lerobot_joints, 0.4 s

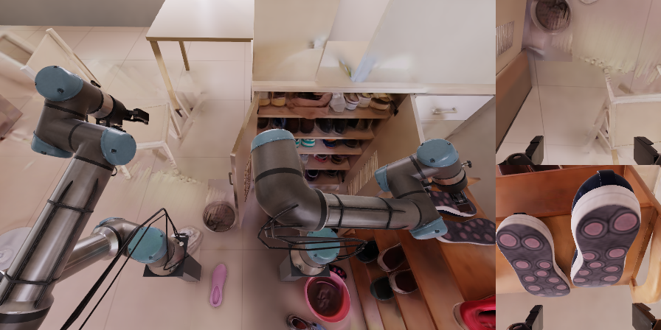R joints 3 -117 131 -151 -96 6, 129 -749 607, -7 -73 -68, 100 -9 -1, 88. L joints 73 -127 111 -103 -83 -17, 371 368 697, 50 -2 -87, -3 100 -3, 87. Camera -181 -34 1244, 56 -1 -83, 0 -100 1
{"right_j1.pos": 3.4, "right_j2.pos": -116.6, "right_j3.pos": 131.1, "right_j4.pos": -151.1, "right_j5.pos": -96.4, "right_j6.pos": 5.7, "right_grip.pos": 100, "left_j1.pos": 73.0, "left_j2.pos": -127.1, "left_j3.pos": 111.3, "left_j4.pos": -103.5, "left_j5.pos": -82.6, "left_j6.pos": -16.7, "left_grip.pos": 100}

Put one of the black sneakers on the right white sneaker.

{"right_j1.pos": 14.4, "right_j2.pos": -106.9, "right_j3.pos": 149.9, "right_j4.pos": -195.8, "right_j5.pos": -108.1, "right_j6.pos": 8.5, "right_grip.pos": 100, "left_j1.pos": 73.0, "left_j2.pos": -127.1, "left_j3.pos": 111.3, "left_j4.pos": -103.5, "left_j5.pos": -82.6, "left_j6.pos": -16.7, "left_grip.pos": 100}
